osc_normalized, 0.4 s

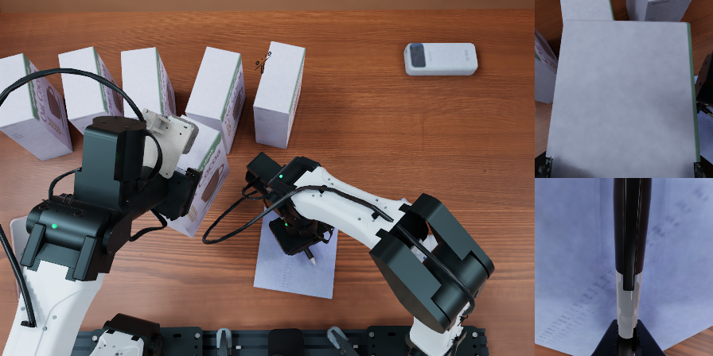R 189 -40 31, -20 -10 -97, 48 -88 -1, 10. L 262 160 265, 54 -28 -79, -45 -89 1, 61. Camera 33 26 911, 31 0 -95, -1 -100 -1

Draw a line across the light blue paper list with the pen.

[0.000, 0.001, 0.005, 0.005, 0.003, 0.008, 0.99, 0.000, 0.000, 0.000, 0.000, 0.000, 0.000, 0.59]
